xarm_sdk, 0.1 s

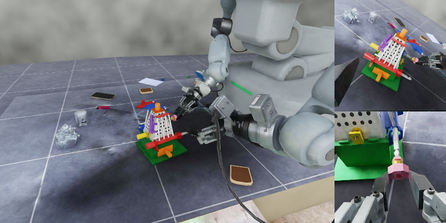R 331 -56 89, 77 17 -61, 22 -98 0, 28. L 396 264 273, 37 -89 -27, -79 -45 41, 101. Camera 642 747 584, -28 -83 -48, -95 31 0
right.set_servo_cartesian([330.9, -56.1, 89.5, 180.0, -52.3, 12.8])
right.set_gripper_position(233)
left.set_servo_cartesian([395.5, 264.1, 273.3, 123.5, -60.4, -7.4])
left.set_gripper_position(850)

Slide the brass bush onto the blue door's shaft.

right.set_servo_cartesian([331.7, -54.8, 90.5, 179.6, -52.6, 13.1])
right.set_gripper_position(1)
left.set_servo_cartesian([395.5, 264.1, 273.4, 123.4, -60.3, -7.3])
